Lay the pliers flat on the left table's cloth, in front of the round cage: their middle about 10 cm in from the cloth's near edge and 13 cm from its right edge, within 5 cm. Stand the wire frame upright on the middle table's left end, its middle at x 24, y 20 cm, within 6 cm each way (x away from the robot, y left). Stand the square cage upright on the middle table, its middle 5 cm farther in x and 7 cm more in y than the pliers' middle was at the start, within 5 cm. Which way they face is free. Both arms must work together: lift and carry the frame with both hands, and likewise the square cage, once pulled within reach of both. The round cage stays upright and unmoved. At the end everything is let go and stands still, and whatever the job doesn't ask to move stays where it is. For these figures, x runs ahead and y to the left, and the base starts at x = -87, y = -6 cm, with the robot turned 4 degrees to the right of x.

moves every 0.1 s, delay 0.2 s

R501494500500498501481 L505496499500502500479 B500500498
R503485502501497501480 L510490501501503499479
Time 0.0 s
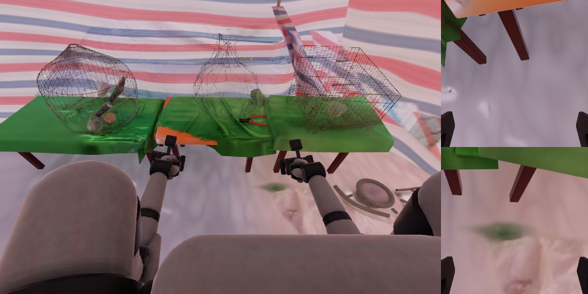C546 R589660381513569571598480502089e579603267 L448657384485567573597523499089e459602268

R507470503503493501490 L520480500502506498489
R510460503504490502500 L528477496501509497500
R515450502504487503500 L538472494501513496500
R516445502503486503500 L541468493501514496500
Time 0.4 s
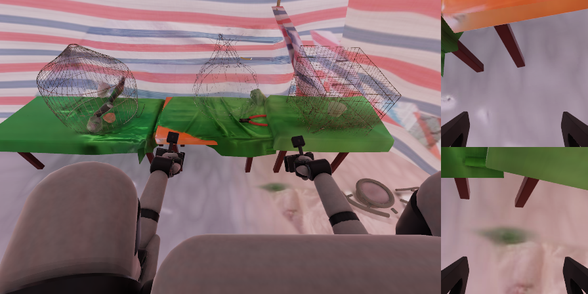C546 R589653382506568573598483508069e583602265 L453651385490565575597522494067e458602266

R516442502504485503500 L542466493502514496500
R513442502504485503500 L542465493502514496500
R513441503504485503500 L542466493501514496500
R512440503504484503500 L543465493501514496500
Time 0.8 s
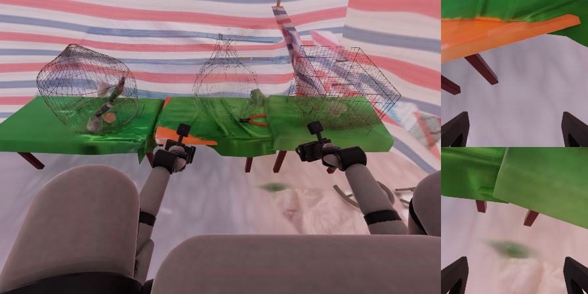C546 R596630382484563576595489529069e598595261 L471635383510562578595518474067e453601263

R513439504505484503500 L543464494502515496500
R512439504505484503500 L543459497503515496500
R511439503505485503500 L542459497503514497500
R512440503505485503500 L543460496503514496500
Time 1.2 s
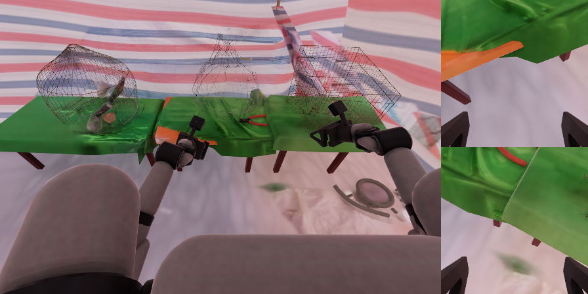C546 R600610383466559574589493546069e608587261 L486625379526561575590513458067e451600263

R512447503504487503500 L543460495503515496500
R511453503503489502500 L542460495502515497500
R506467502503492501500 L537463496502513497500
R504478502502495500500 L532467497503511497500
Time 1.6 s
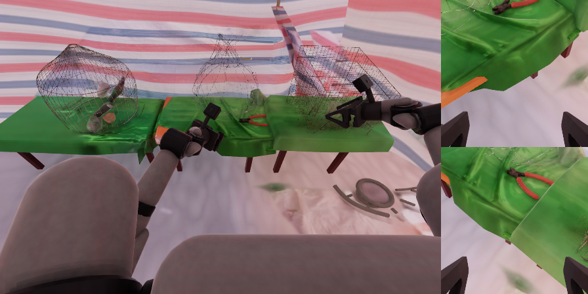C546 R605587383447552567577495564069e615577264 L505609377545556569579511440067e449596269

R501486501501497501500 L529472497502510497500
R502492501 L532472495501510497500
R500496501 L531469496502510497500
R499496501 L529471496502510497500
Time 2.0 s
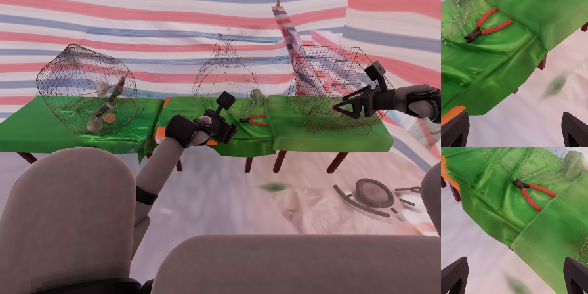C546 R606582384444550566574495567069e616573266 L515600376555553564572510431067e448593274

R499496501 L519480497501506498500
R499496501 L516483498501505498500
R499497500 L517485496501505498500e498490511
L517484497501506498500e497489511
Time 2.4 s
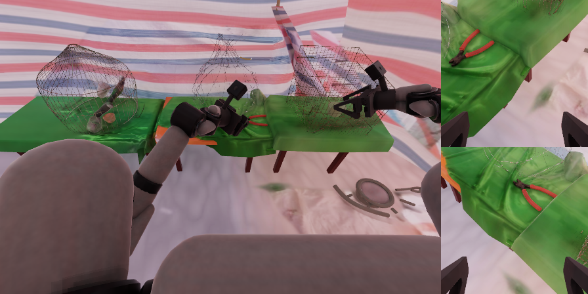C546 R606581384444550566574495567069e617573266 L523592375562550560565510425067e449590280

L511485500502504499500
L508489500501503500500
L508490499501503499500
L509491498501503499500
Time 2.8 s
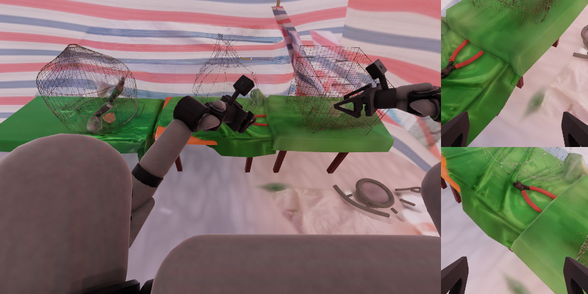C546 R606581384444550566574494567069e617572266 L528588374566549557561509421067e449588282

L509492498500503499500
L510491498500503499500
L509490498501503499500
L507493497500503499500e498494504
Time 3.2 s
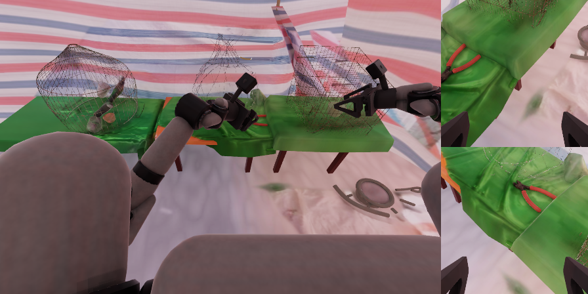C546 R606581384444550566574494567069e617572266 L531585374568548555559509420067e450586284

L504496498e497495503
L502496500
L501497500
L501497500
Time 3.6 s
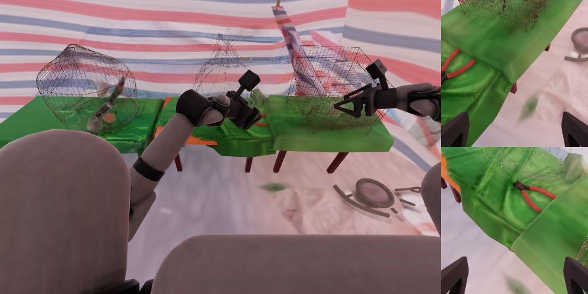C546 R606581384444550566574494567069e617572266 L532584374570548553557508418067e450585285

L501496500
L502497499
L501498499
hold
hold
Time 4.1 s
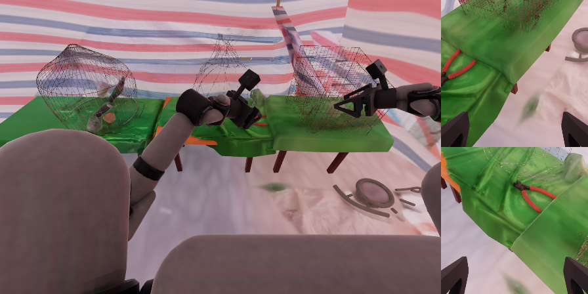C546 R606581384444550566574494567069e617572266 L533584374570548553557508418067e449585286

hold
B505501500
B509502501
B514504502
B517505502
B519505502
B519505502
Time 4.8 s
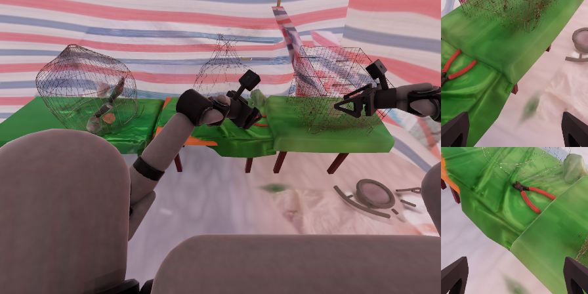C546 R604584384444550566574494567069e614575266 L530587374570548553556508418067e447588286

B519505503
B519505503
B519505503
B519505503
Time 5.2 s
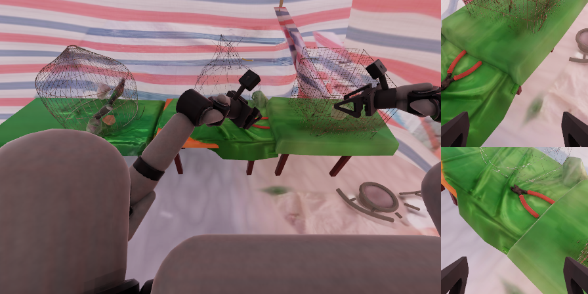C546 R604582384444550566574494567069e615573266 L531585373570548554557508418067e448586284

B519505503
B519505503
B519505503
B519505503
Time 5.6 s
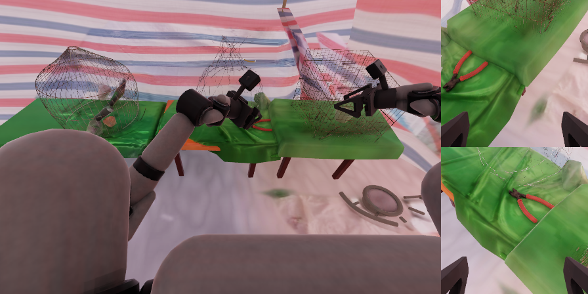C546 R602581386444550566574494567069e612573268 L528585375570548554557508418067e445586286

B519505502
B519505502
B519505503
B519505503
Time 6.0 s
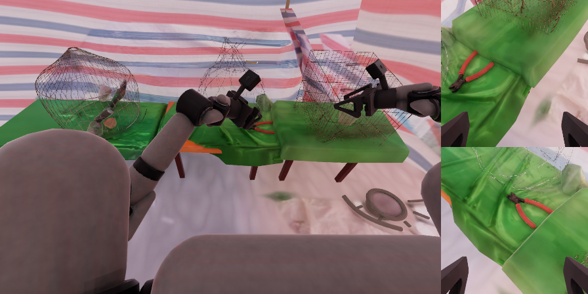C546 R602581383444550566574494567069e612573265 L528585373570548553557508418067e445586284

B519505503
B519505503
B519505503
B519505503
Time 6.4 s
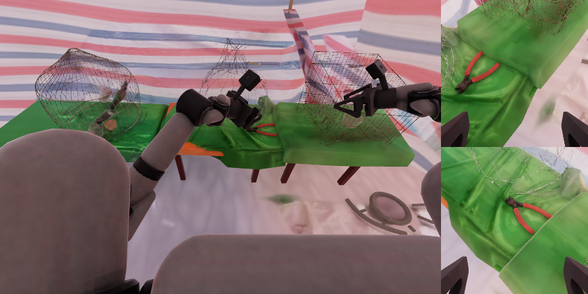C546 R599581385444550566574494567069e610573267 L525584374570548554557508418067e443585285

B519505503
B518505502
B518505502
B518505503
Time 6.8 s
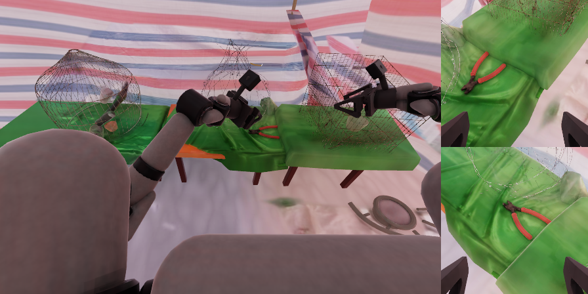C546 R601584382444550567575494566069e611576264 L528587372570548553556508418067e444589285

B519504503
B519504503
B519505503
B519505502
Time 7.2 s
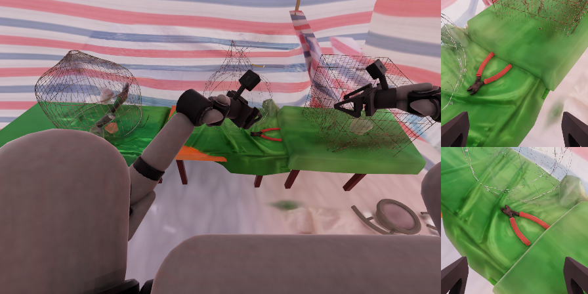C546 R602583384444550566574494567069e613575266 L528586374570548553557508418067e446587285

B519505502
B519505503
B519505503
B519505503
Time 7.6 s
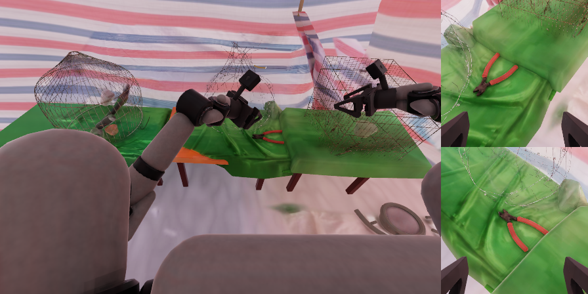C546 R598583385444550566574494567069e608575267 L524587375570548553557508418067e441588286

B519505503
B519505503
B519505503
B519505502
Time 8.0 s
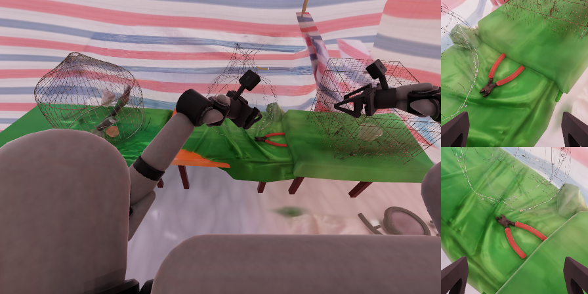C545 R600581384444550566574494567069e611572266 L526584373570548553557508418067e444585285

B519505502
B519505503
B519505503
B519505503
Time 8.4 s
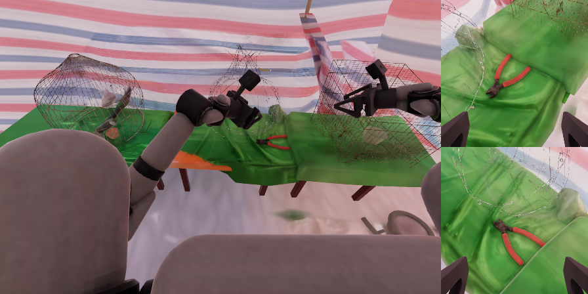C546 R600582383444550566574494567069e611573265 L526585372570548554557508418067e444586283

B519505503
B519505503
B519505502
B519504502
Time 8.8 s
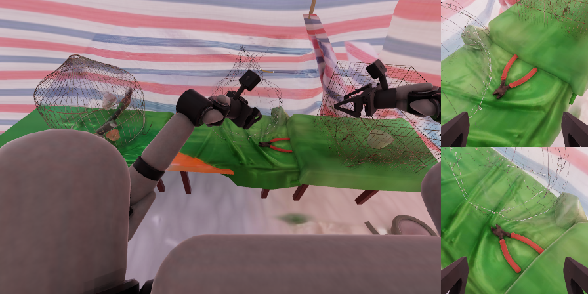C546 R600585381443550565573494568069e612576263 L526588369569548554558508419067e444589279

B519504503
B518505503
B518505503
B519505503
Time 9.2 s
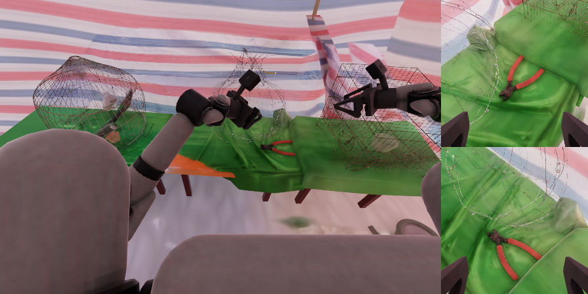C546 R603581384443550566574494568069e614573266 L529585373569548554557508418067e447586284

B519505503
B519505502
B519505502
B519505503
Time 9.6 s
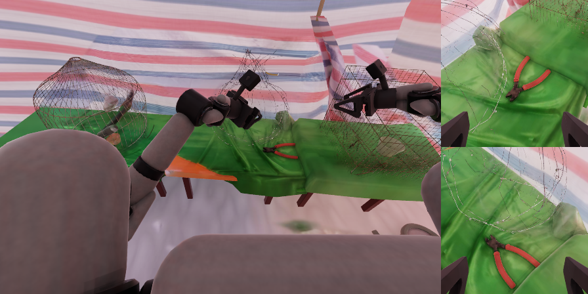C547 R599581388443550565573494568069e611573270 L526584377569548554558508419067e444586287

B519505503
B519505503
B519505503
B519505503
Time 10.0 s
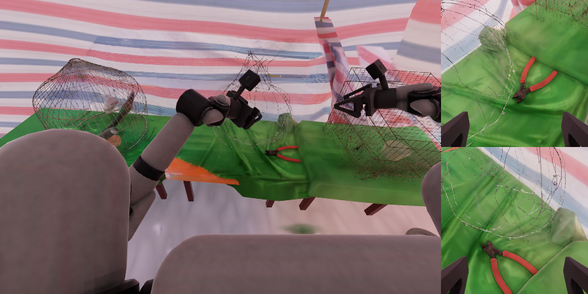C546 R601581388444550566574494567069e612573270 L528585377570548553557508418067e445586289

B519505503
B519505503
B519505503
B519504502
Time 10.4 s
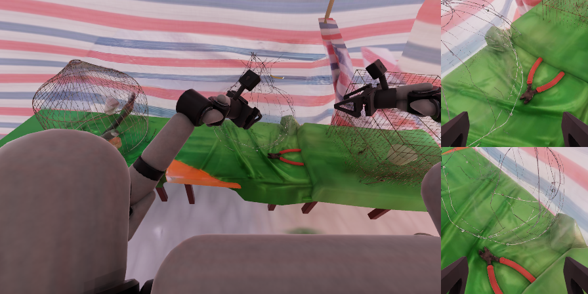C546 R602584385444550566574494567069e613576267 L529587374570548554557508418067e446589285

B519504502
B519504503
B519505503
B519505503
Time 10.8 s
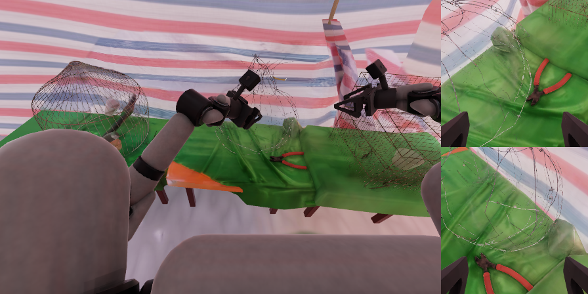C546 R605580384443550566573494568069e616571267 L531583373569548554557508419067e449584284

B519505502
B519505502
B519505503
B518505503
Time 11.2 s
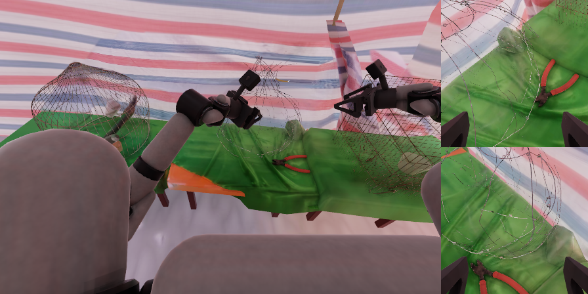C546 R602580383444550566574494567069e613572265 L528583372570548554557508418067e446584283

B518505503
B518505503
B519505502
B519505502
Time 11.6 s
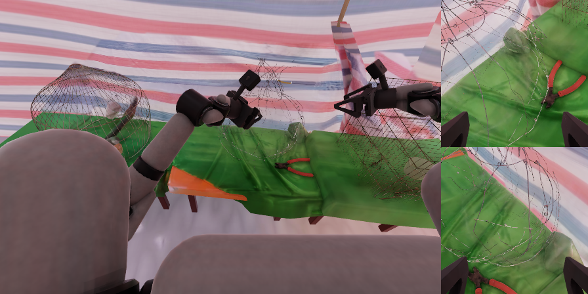C546 R603578383444550567575494566069e613570265 L529581373570548553556508418067e446582285

B519505503
B519505503
B519505503
B519505503
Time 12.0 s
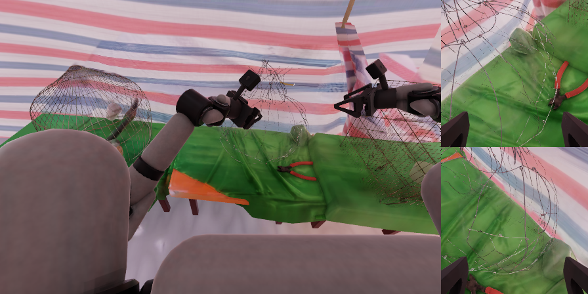C545 R601579387444550566574494567069e611571269 L527582377570548553556508418067e444584289

B519505503
B519505503
B519504503
B519504502
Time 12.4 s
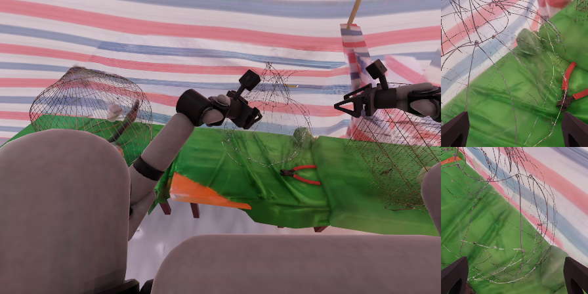C546 R601584385444550566574494567069e612576267 L528588374570548553557508418067e445589286

B519504502
B519505503
B519505503
B519505503
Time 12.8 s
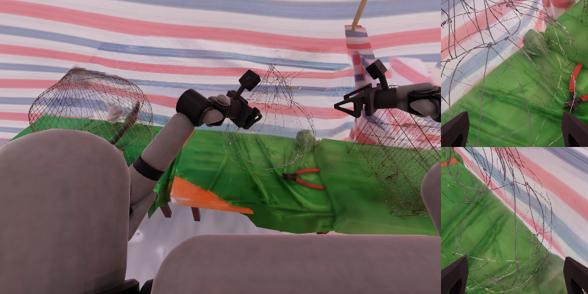C546 R606582386443550566573494568069e617573268 L532585375569548554557508418067e449586286

B519505503
B519505503
B519505503
B519505503
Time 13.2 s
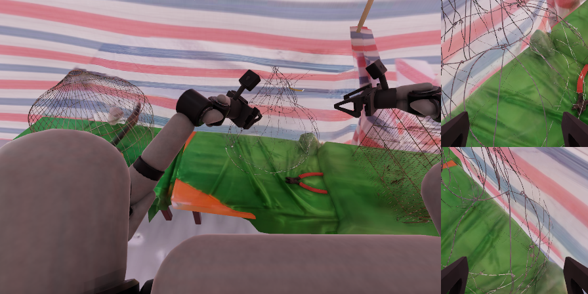C546 R600581380444550566574494567069e611572262 L526584369570548553557508418067e443585281

B519505502
B519505503
B519505503
B519505503
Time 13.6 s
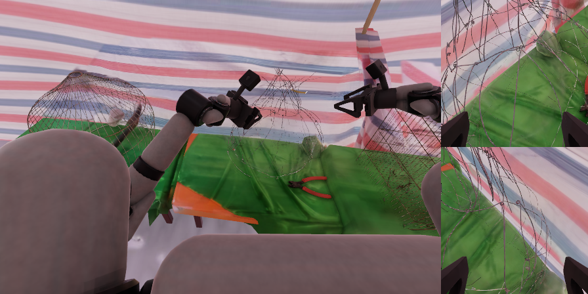C546 R599580386444550566574494567069e610571268 L526583375570548553557508418067e443584287

B519505502
B514503502
B509502501
hold
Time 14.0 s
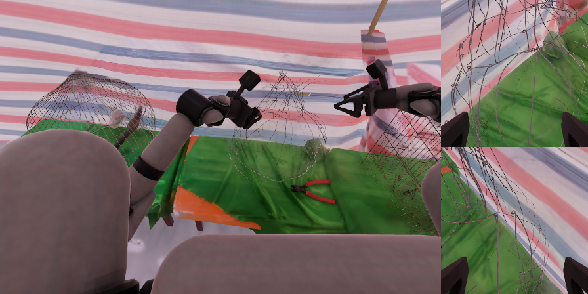C546 R599587382443550566573494568069e610579264 L525590371569548554557508419067e443591282

hold
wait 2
R499505501 L501503501
R498510502 L502507501
R496523504 L504515502
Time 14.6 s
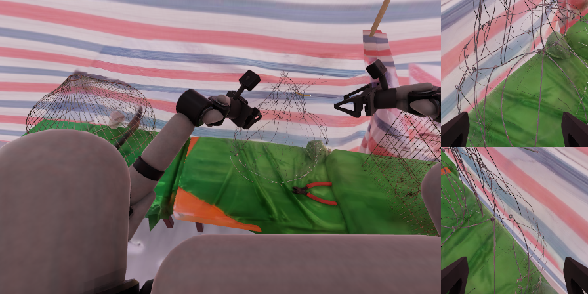C546 R600585387443550565573494568069e611577269 L526588376569548554558508419067e444590286

R495536506499499500500 L505523504
R494542506 L505527504
R495540506 L505528504
R497525504 L504518503
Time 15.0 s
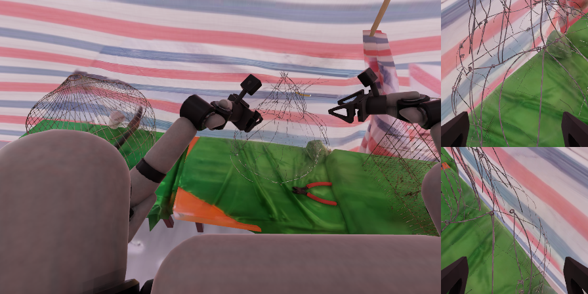C546 R598593389442550565572493569069e610579270 L528593377570547554557509418067e445590286

R495523505 L505516504
R494525508 L508517506501499500500
R490523511 L511518507
R489515512 L512514508
